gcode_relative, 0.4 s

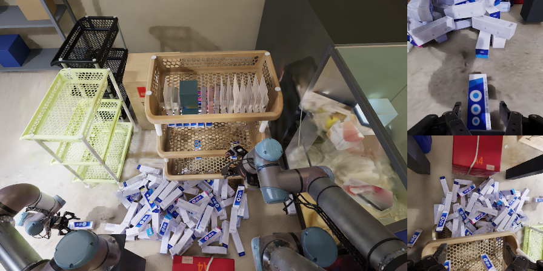R 284 -152 118, 12 25 -96, 0 97 25, 88. L 241 802 -518, 7 -62 -78, -100 -3 -6, 65. Camera -114 -22 1028, 56 0 -83, -1 -100 -1

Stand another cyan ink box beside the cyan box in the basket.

T1 G91 G1 X0.0 Y0.0 Z0.0 A0.0 B0.0 C0.0 S87.6
T2 G91 G1 X1.4 Y-12.9 Z-17.2 A-0.1 B0.5 C0.2 S64.5
